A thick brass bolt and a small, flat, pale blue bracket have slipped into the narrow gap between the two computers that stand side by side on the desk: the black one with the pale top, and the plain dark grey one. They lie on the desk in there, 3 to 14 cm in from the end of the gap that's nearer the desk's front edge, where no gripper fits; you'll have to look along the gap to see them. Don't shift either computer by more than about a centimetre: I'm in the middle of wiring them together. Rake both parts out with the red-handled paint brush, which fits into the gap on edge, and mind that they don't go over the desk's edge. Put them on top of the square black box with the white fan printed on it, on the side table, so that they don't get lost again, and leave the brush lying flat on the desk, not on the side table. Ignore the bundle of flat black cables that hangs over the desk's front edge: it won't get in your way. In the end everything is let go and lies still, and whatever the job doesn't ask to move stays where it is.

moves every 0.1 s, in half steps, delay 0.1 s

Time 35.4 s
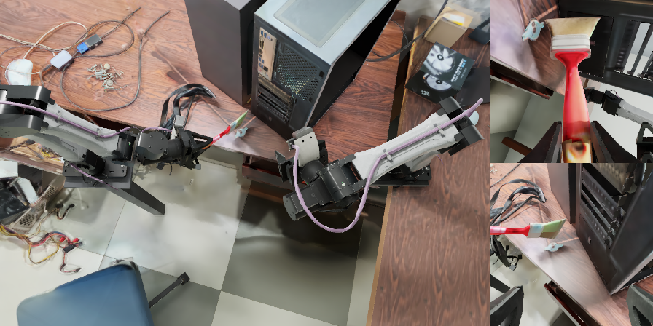C572 R532690324462551577589499545074 L475713337586536536529407524019

L470436527504500499490
L479468518
L483496507501502508490
L488518498500502512490
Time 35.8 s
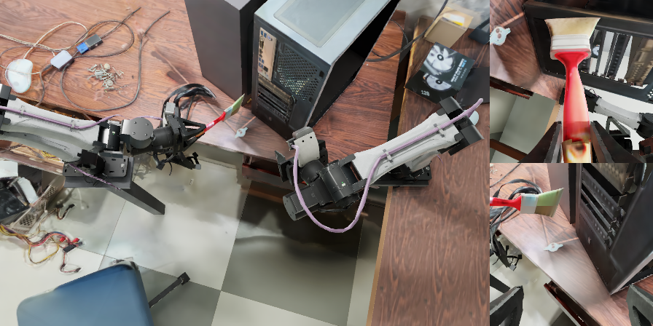C572 R532690324462551577589499545074 L473703340587531537524406523019

L488520500500502512490
L490514500499500508490
L490508502
L492504501
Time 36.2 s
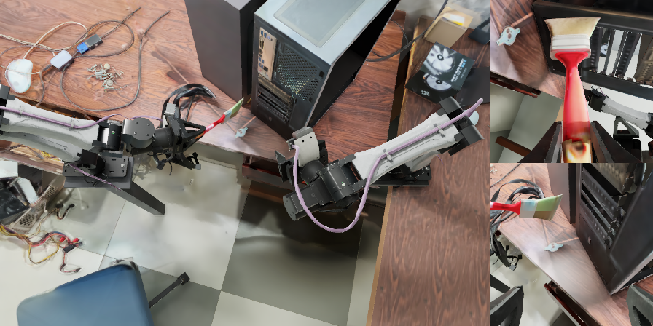C572 R532690324462551577589499545074 L472705340586535536529407523019

L494500501
hold
hold
hold
